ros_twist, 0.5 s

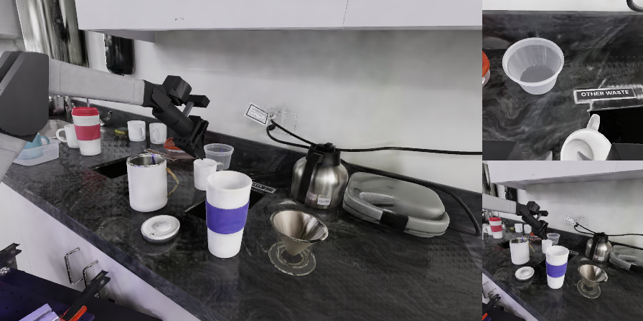R 571 -34 98, 76 -15 -64, -13 -99 8, 30. Camera 20 -492 348, 83 45 -34, 50 -86 8

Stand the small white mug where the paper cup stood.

twist: {linear: {x: 0.007, y: -0.002, z: -0.021}, angular: {x: -0.02, y: 0.00, z: -0.01}}
gripper: {position: 0.031}
